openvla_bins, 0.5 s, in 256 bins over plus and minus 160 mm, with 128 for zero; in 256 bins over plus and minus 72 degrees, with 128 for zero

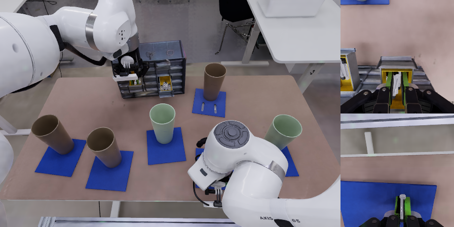R 135 226 701, 3 54 84, -100 -4 6, 8. L -138 -127 789, 2 57 82, -99 10 -4, 12. Camera 717, -2 -60 -80

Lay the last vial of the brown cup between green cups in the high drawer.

107 95 87 128 128 128 0 127 112 106 128 128 128 41
